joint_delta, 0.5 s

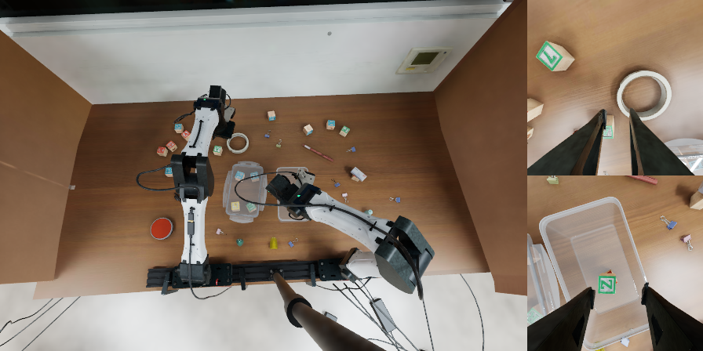R joints 45 88 54 -47 23 66, 242 -95 101, 37 -17 -91, -37 -93 2, 57. L joints -8 147 135 -68 0 11, 532 174 66, 17 -4 -98, -30 -95 -2, 27. Camera 15 41 918, 36 -2 -93, -5 -100 0

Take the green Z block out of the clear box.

R504519526498496513499 L501542563476512512499
